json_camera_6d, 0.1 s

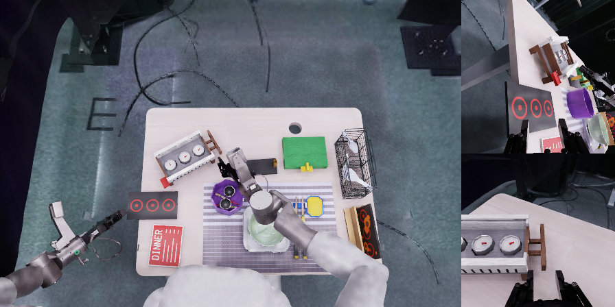R -17 15 1278, -45 -54 71, 86 -46 19, 30. L -352 192 1211, 64 -51 58, 56 -20 -80, 41. Camera 1281, 1 -35 -94
{"right": {"position": [-0.017, 0.015, 1.278], "rotation": [-0.228, -0.699, -0.677, 0.865, -0.465, 0.189], "gripper": 0.030}, "left": {"position": [-0.352, 0.192, 1.211], "rotation": [-0.519, -0.840, -0.159, 0.564, -0.197, -0.802], "gripper": 0.041}}

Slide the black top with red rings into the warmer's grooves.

{"right": {"position": [-0.017, 0.015, 1.278], "rotation": [-0.228, -0.700, -0.677, 0.865, -0.465, 0.189], "gripper": 0.030}, "left": {"position": [-0.373, 0.209, 1.237], "rotation": [-0.649, -0.761, -0.020, 0.391, -0.311, -0.866], "gripper": 0.040}}
